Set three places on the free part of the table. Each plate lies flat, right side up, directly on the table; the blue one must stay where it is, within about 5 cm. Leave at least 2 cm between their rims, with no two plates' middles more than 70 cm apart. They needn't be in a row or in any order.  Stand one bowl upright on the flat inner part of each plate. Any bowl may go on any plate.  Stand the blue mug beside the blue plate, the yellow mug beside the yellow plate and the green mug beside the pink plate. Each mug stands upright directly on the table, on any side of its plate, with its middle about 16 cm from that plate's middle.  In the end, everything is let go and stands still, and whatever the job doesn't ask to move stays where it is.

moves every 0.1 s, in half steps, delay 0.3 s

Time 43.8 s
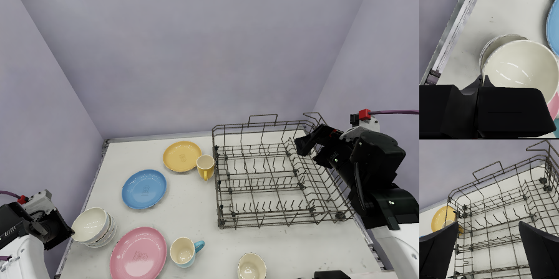C547 R575611350499523597592538492088 L383668309476581554582487556002

L504492504
L502496500
L502496502
hold
L502498502
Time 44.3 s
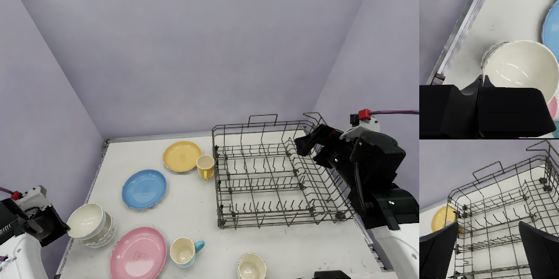C547 R575611350499523597592538492088 L381663310473578556582488556002

hold
hold
hold
hold
hold
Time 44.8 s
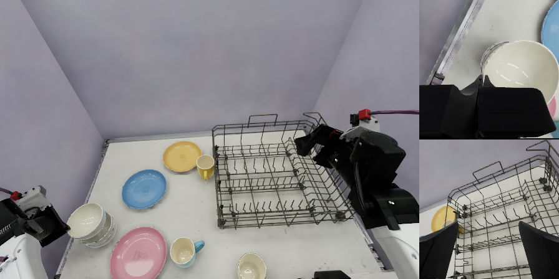C547 R575611350499523597592538492088 L381663310473578556582487556002

hold
L513498521
L528496540500504502498
L538482557
L540470567498502504498
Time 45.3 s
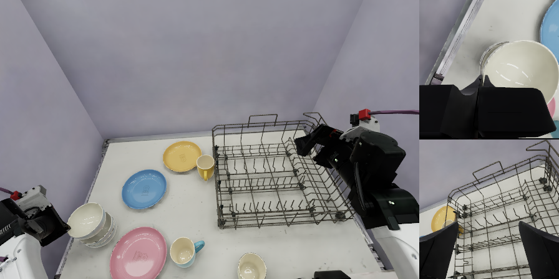C547 R575611350499523597592538492088 L382663310474578557582487556002

L532460566498498504498
L515474545496494502498
L518488539492492499498
L524494540490492499498
L533486554490494501498
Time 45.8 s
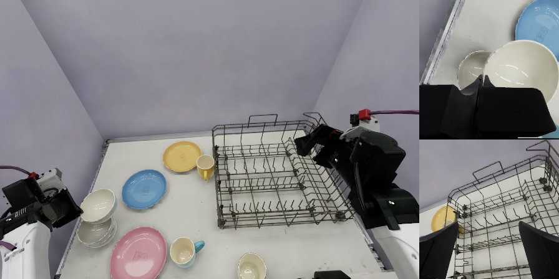C547 R575611350499523597592538492088 L391656323478575562587486548002

L527486548492496501498
L523496550492494503498
L525508552492492503498
L534514562492494505498
L529516554492496503498
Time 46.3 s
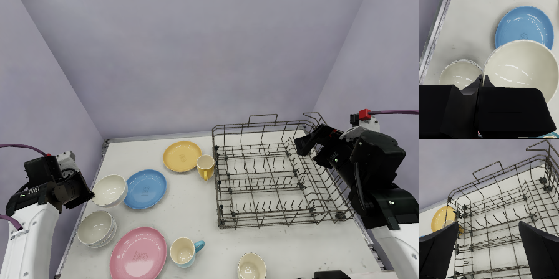C547 R575611350499523597592538492088 L399650333481576562588485545002

L523518556496494506498
L518520561497492508498
L528524572497494508498
L522520568499496508498
L522520572501496508498
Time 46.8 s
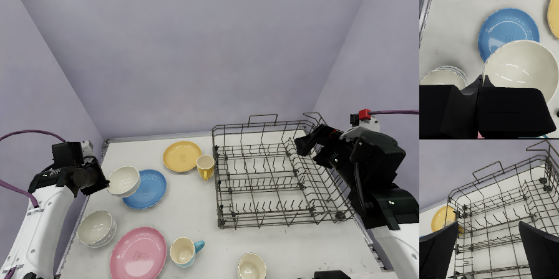C547 R575611350499523597592538492088 L408651343483579559589486543002

L519518575503494510498
L527520586505494510498
L523520574505496510498
L523522574505494508498
L521520574505494510498
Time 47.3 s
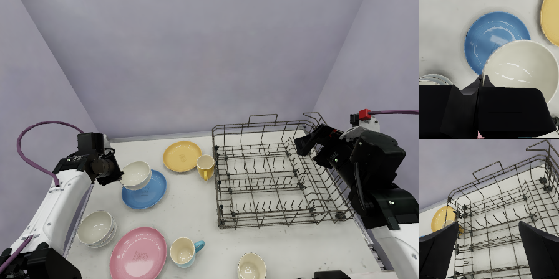C547 R575611350499523597592538492088 L416655354484581557590488542002

L528518588505494510498
L525518576505496510498
L525520574505496508498
L526520572503496510498
L531518582505496510498
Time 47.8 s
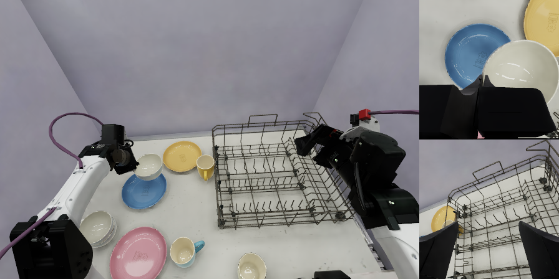C547 R575611350499523597592538492088 L424659367486580558591488539002

L526518570503496510498
L528524564501496510498
L526526564499496510498
L531524574499496510498
L524526558497496510498
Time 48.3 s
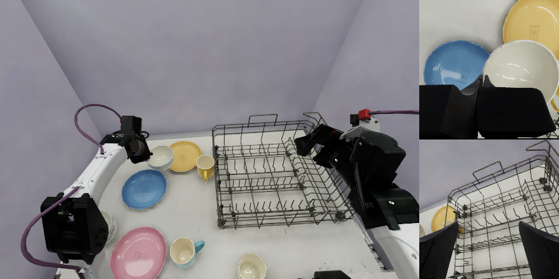C547 R575611350499523597592538492088 L433662380487579560593488536002

L527534554495498510498
L527536552493498512498
L526534558495496512498
L530542560495496512498
L533550552493498512498
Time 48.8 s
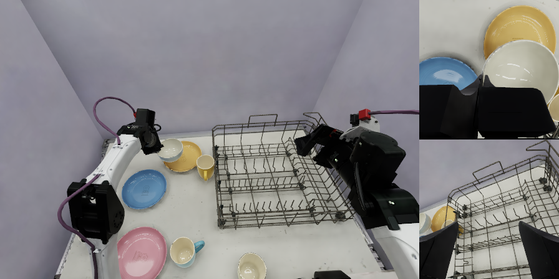C547 R575611350499523597592538492088 L441664393489579561594488533002

L525554544491496511498
L518556537491496511498
L507568518491494511498
L498574506489494511498
L492570496487494513498
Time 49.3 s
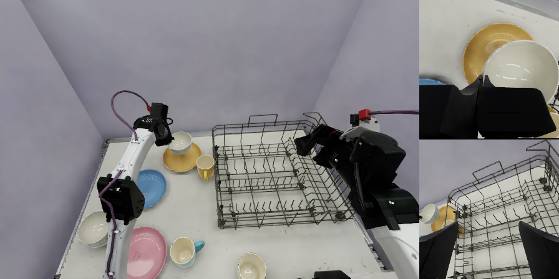C547 R575611350499523597592538492088 L450668407490577563594487530002

L490560497491494511498
L490558499495494512498
L490562499495494512498
L490532501501494510498
L493484518516494507498
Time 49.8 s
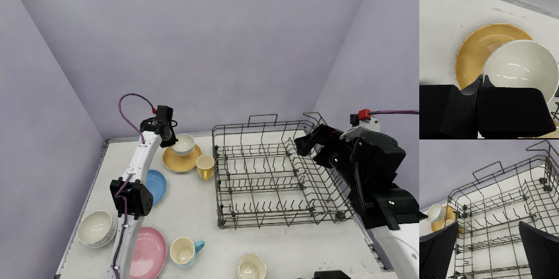C547 R575611350499523597592538492088 L452677409490579560595489530002

L491496511509496509498
L490500505507496508498
L490500503507496508498
L490504501505496508498
L488504499503496510498
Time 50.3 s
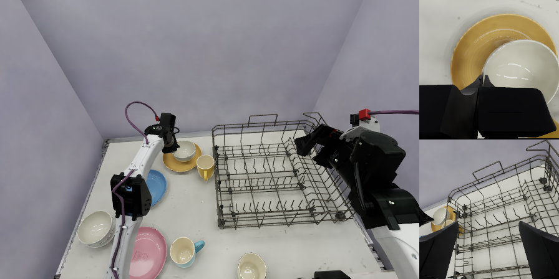C547 R575611350499523597592538492088 L452685408489581557595491531002

L488504499503496510498
L488504499501496510498
L488504497501496510498
L488502495501496510498
L488502495501496510498
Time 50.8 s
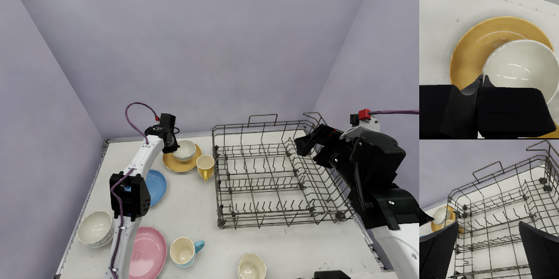C547 R575611350499523597592538492088 L452686409489580559595490531002

L488504495499496510498
L488504495499496508498
L488504497498496506498
L486504497498496504498
L488504497
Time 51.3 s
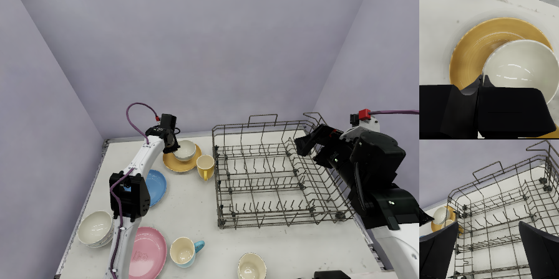C547 R575611350499523597592538492088 L452685409488579560595491531002

L492504497
L496504496
L498504496
L498504496
L498504496
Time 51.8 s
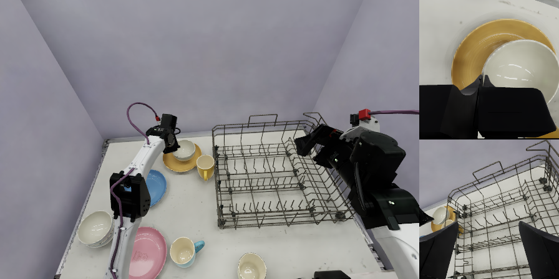C547 R575611350499523597592538492088 L452685409486579560594492533002

L498504496
L500504496
L500504496
L500504496
L500504498
L502504500
L502504500
L504504500
L504504504
L504504504
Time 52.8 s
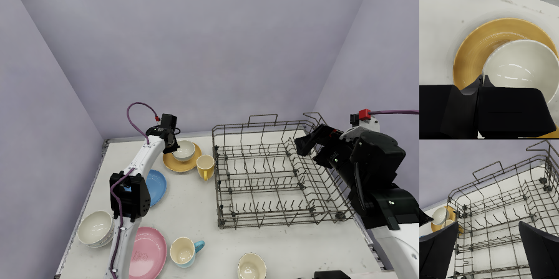C547 R575611350499523597592538492088 L451685408485579559594494533002

L504504504
L504504504502502500526
L504504504502502500526
L502504504502502500523
L502504504
L502504504
L502504502
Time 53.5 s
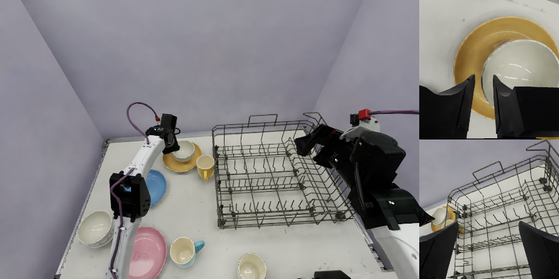C547 R575611350499523597592538492088 L451685408484579559594494533026

L500506500
L500488498504500502500
L500470498510500505500
L498436494516498505500
L494390498522498505500
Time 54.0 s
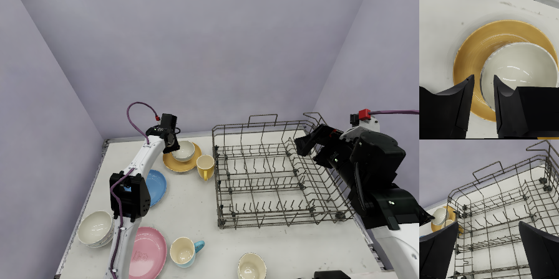C547 R575611350499523597592538492088 L451685409485578560594493532027

L483352481524498504500
L473342458520498503500
L462376431510498505500
L455408421504498504500
L455440419498498504500
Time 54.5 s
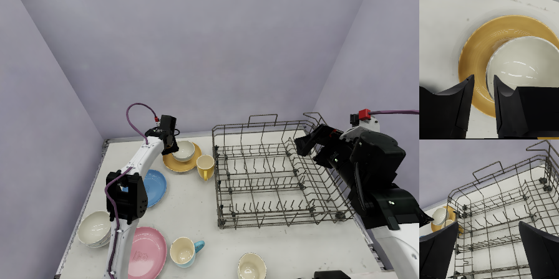C547 R575611350499523597592538492088 L450682406483578561595496532027

L460464443
L455468445498496502500
L456466439498498502500
L453468419494498502500
L464458442
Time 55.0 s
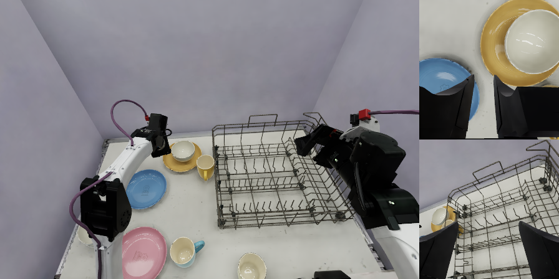C547 R575611350499523597592538492088 L444671392482578560595498532027

L465454444502500500500
L464464436498500500500
L459476415492500499500
L468474436
L466470434494500500500
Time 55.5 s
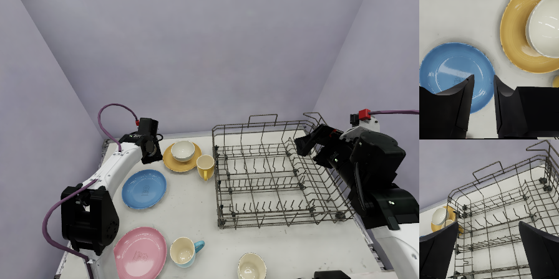C547 R575611350499523597592538492088 L437668380480580556594501533027

L467474426492500499500
L462482405488500501500
L467482422490500499500
L467480424490500499500
L467484422490502499500
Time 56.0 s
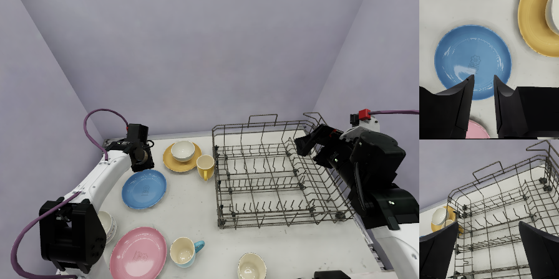C547 R575611350499523597592538492088 L431666368479582553594503533027

L460494403484502501500
L469494420486500501500
L469496422488500501500
L467506422488502499500
L458520405484502499500
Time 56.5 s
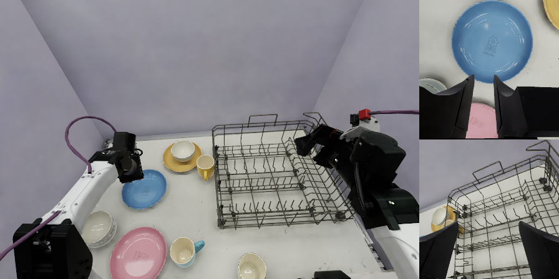C547 R575611350499523597592538492088 L424665355478584549594505533027

L467510428488500499500
L468510432490502499500
L472518432490502499500
L465528422488502499500
L470518438490500499500
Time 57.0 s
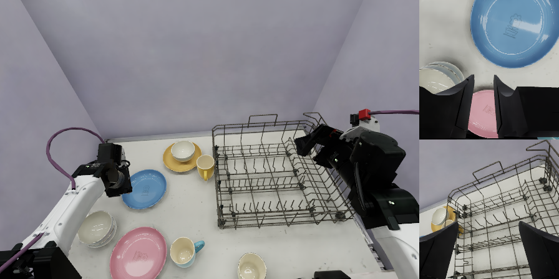C547 R575611350499523597592538492088 L417666343476587544594508534027

L475508452
L482504463496504498500
L483508459494502498500
L484506463
L488504469
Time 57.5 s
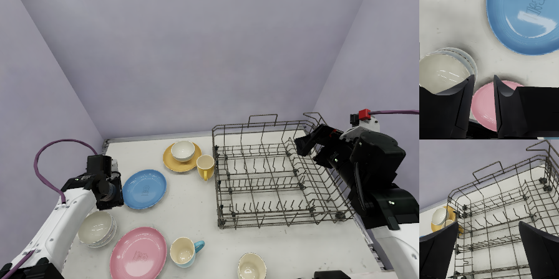C547 R575611350499523597592538492088 L411671331476589539594511533027

L494504474
L493500478498502498500
L493498478
L493498478498500498500
L494498476496500498500
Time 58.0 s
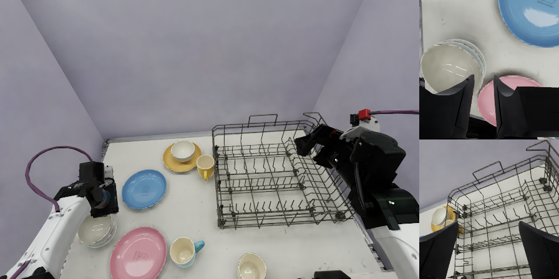C547 R575611350499523597592538492088 L408672326476590537594512532027

L497498480
L499498482
L503500484
L503500484
L503500484
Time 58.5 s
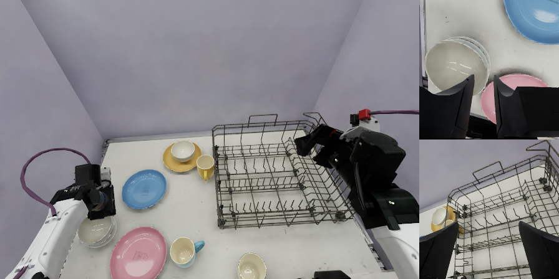C547 R575611350499523597592538492088 L407672324476590537594512532027

L503500484
L503500484
L503500488
L503502492
L502502496
hold
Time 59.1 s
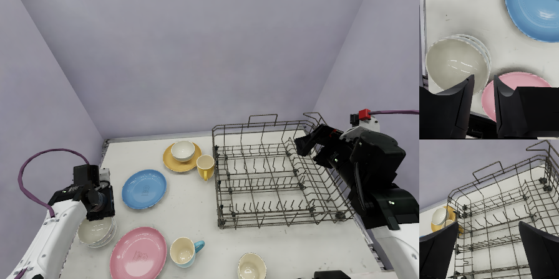C547 R575611350499523597592538492088 L407672323476590537594512532027

hold
hold
hold
L502514500
L506526500
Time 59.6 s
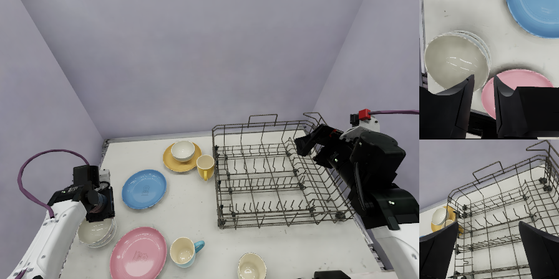C547 R575611350499523597592538492088 L407672322477591535594511532027

L506544500
L504548506
L501540516508500503500
L499528522510500503500
L496514526512500503500
L496508524510498503500
L499504520508498503494
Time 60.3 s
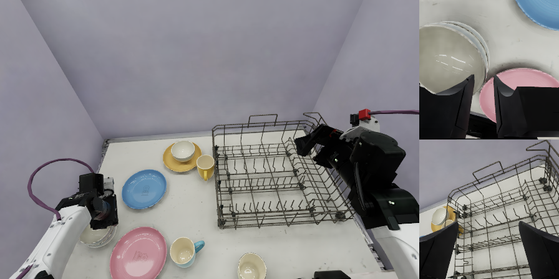C547 R575611350499523597592538492088 L408681319478592532594512531027

L499502518506500502494
L499502516504500502474
L499504514504498502478
L499504510502498502486
L500504506
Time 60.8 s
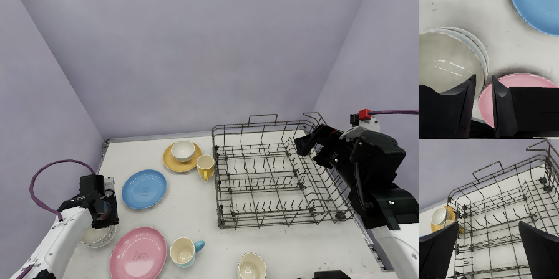C547 R575611350499523597592538492088 L408682320477591535594511532018

L500500504
hold
L498482504
L498464502
L500442502
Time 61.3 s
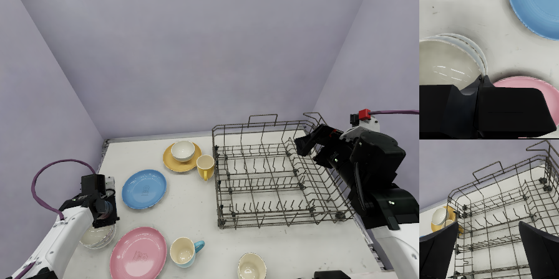C547 R575611350499523597592538492088 L408682321477591535594512532002

L498418504
L498414506
L498422504
L500448496
L503464490
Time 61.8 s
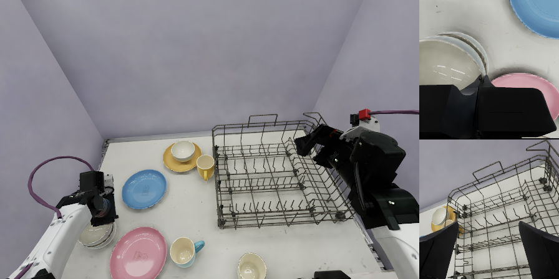C547 R575611350499523597592538492088 L407677322476591534594512533002

L500470494
L500468500
L500468504506502500498
L498468504506502500498
L498470506508502501498
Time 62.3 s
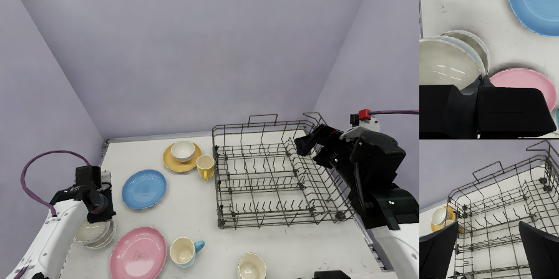C547 R575611350499523597592538492088 L408673321477592533594512533002

L500476504506502500498
L500486500
L500494498
hold
hold
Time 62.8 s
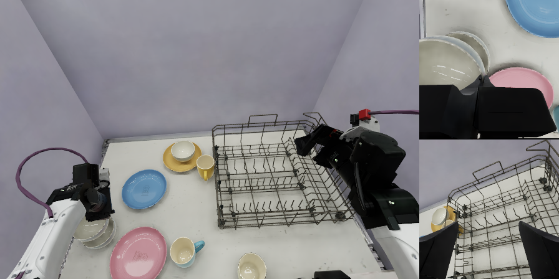C547 R575611350499523597592538492088 L408670322477591535594511533002

hold
hold
L511496519500504500498
L522490535500506500498
L535476556500510500498
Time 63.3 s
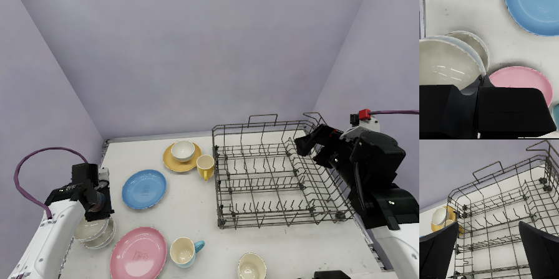C547 R575611350499523597592538492088 L408669322477591535594511532002

L546470569500512498498
L540476561496508498498
L542494559496504498498
L544512559494504498498
L550526563492504497498
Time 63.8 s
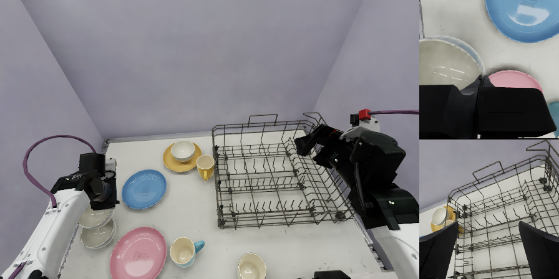C547 R575611350499523597592538492088 L413664330480590539596510524002

L552532569494504498498
L549530575496504498498
L549530577498504498498
L536522562
L538522565502500498498
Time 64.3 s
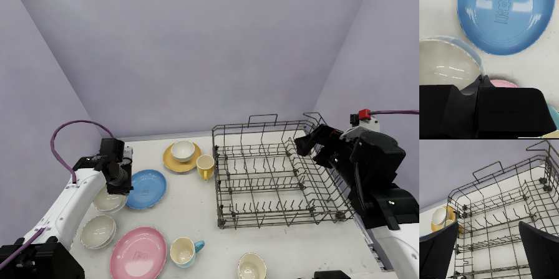C547 R575611350499523597592538492088 L423665343486591538598509516002

L540522569504502498498
L549524581504504498498
L540524565
L538540559502502498498
L533548552502502498498
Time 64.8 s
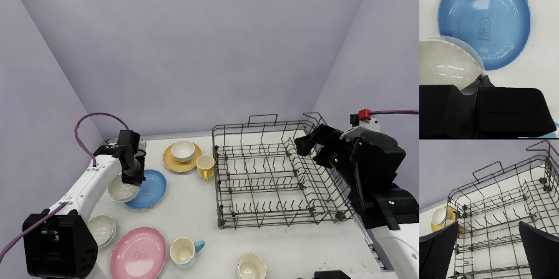C547 R575611350499523597592538492088 L430668354489592538599508510002

L527544548
L524552540
L516550527
L511548521504496496498
L507554512
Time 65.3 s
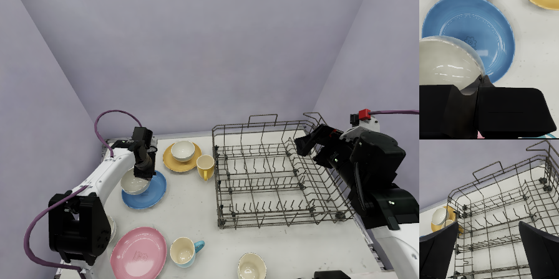C547 R575611350499523597592538492088 L436675363491592538600508506002

L506558502
L506560496494496500498
L504556496494496500498
L504554496
L504554496
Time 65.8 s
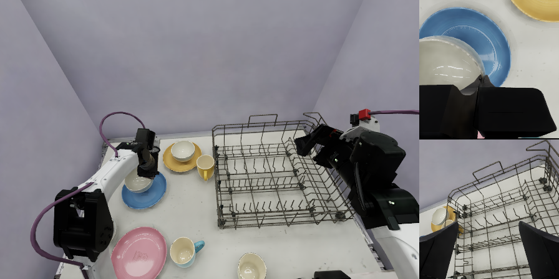C547 R575611350499523597592538492088 L437678367491591541600507505002

L504554494496496500498
L504552492496496500498
L504548492496496500498
L504542494496496500498
L504536494
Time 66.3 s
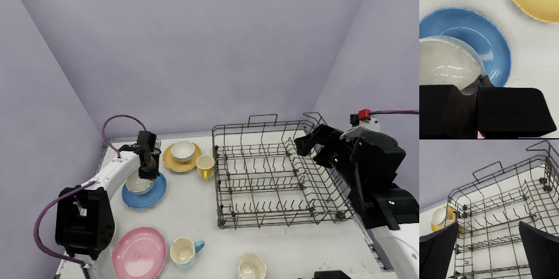C547 R575611350499523597592538492088 L438681367491591541600507505002

L504536494496496500498
L504536492494496500498
L503536490494496500498
L503534490494496500498
L503522492
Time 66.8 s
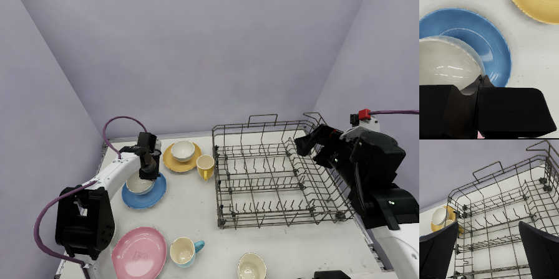C547 R575611350499523597592538492088 L438683367492590542600507505002

L502506498
L500504500
hold
hold
hold
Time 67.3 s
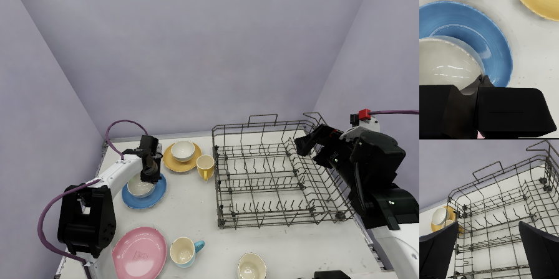C547 R575611350499523597592538492088 L438687366491591540600507507002

hold
L500502498498500500526
L500502498498500500526
L500502498498500500523
L500502496
hold
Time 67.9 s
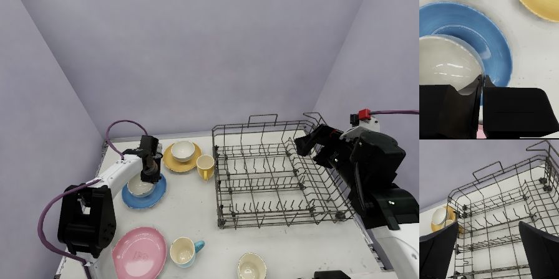C547 R575611350499523597592538492088 L438687366491591540599507507015

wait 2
L500476496
L500454496
L497424492
L494394494
L480400469
L464414442
